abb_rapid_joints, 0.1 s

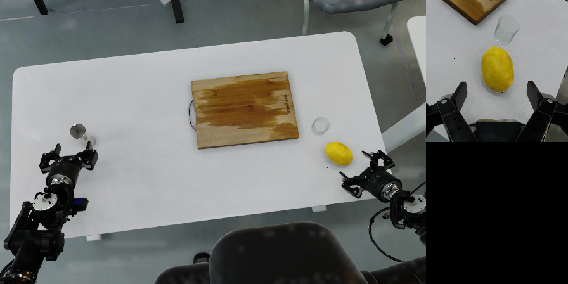R joints 18 -66 10 85 54 15 4, 320 -397 82, 66 23 -71, 56 -79 26, 86. L joints -15 47 -46 -74 -73 4 -6, 458 414 125, 82 -4 -58, 4 100 0, 86. Camera 98 48 1206, 29 -3 -96, -11 -99 0
T_ROB_R: MoveAbsJ [18.2,-65.7,10.5,85.3,54.1,15.3,3.8], vmax, fine, tool0;
T_ROB_R: g_MoveTo 86.4;
T_ROB_L: MoveAbsJ [-15.4,46.9,-46.4,-73.7,-72.9,4.5,-5.5], vmax, fine, tool0;
T_ROB_L: g_MoveTo 86.3;

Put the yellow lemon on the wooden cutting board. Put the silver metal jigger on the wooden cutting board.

T_ROB_R: MoveAbsJ [19.7,-60.3,10.6,79.3,53.9,14.5,2.5], vmax, fine, tool0;
T_ROB_R: g_MoveTo 87.4;
T_ROB_L: MoveAbsJ [-19.1,43.6,-45.5,-68.2,-71.6,5.4,-3.7], vmax, fine, tool0;
T_ROB_L: g_MoveTo 87.4;
